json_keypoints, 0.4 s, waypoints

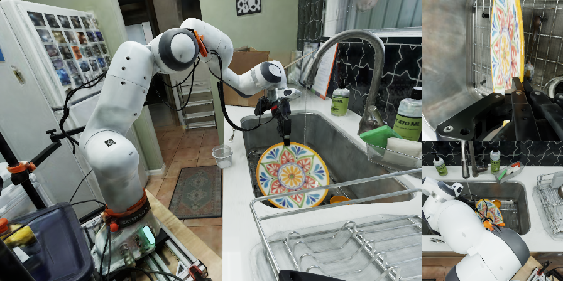R 579 -206 254, -41 -46 -79, 53 58 -62, 4. Camera -93 -593 659, 55 71 -43, 74 -66 -14
{"arm": {"points": [628.7, -151.5, 348.5, 572.6, -213.3, 261.5, 585.6, -199.1, 246.4]}}

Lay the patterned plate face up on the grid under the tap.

{"arm": {"points": [691.6, -93.9, 360.2, 646.0, -148.4, 262.9, 657.0, -135.0, 252.4]}}
